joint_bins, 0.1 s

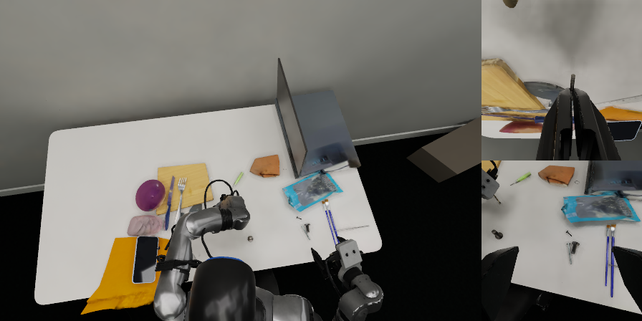R joints 14 -36 -68 -50 15 77 84, 162 -265 194, 72 35 -60, 40 -92 -6, 82. L joints -95 10 -106 22 -24 85 -62, 259 76 42, -6 44 -89, -99 -13 1, 2. Camera 77 -13 1020, 38 0 -93, 3 -100 1

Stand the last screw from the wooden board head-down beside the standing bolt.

128 128 128 128 128 128 128 255 128 128 128 129 128 127 128 0
